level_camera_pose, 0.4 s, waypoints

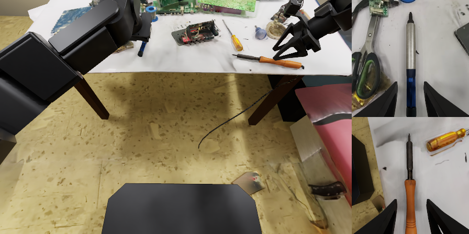R 318 321 420, -50 86 15, 26 -1 96, 42. L -116 326 496, 6 84 53, 99 1 -12, 38. Base. Camera 365, 0 87 50, 100 0 0
R579580355450586515526499596042 L471581374506584553599501488038 B500500500

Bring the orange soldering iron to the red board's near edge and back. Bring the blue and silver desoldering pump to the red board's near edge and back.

R578581355450585514525499597042
